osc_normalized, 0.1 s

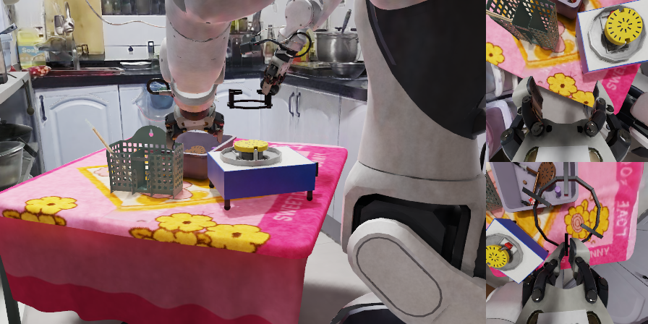R 497 -262 231, 46 3 -89, 10 -99 2, 6. L 421 171 180, 44 -54 -71, -77 -64 0, 98. Camera -159 890 395, 52 -81 -28, -84 -54 0

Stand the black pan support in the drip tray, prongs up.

[-0.057, 0.091, -0.004, 0.003, 0.002, 0.004, 1.00, 0.003, 0.001, 0.001, 0.000, 0.000, 0.000, -0.56]
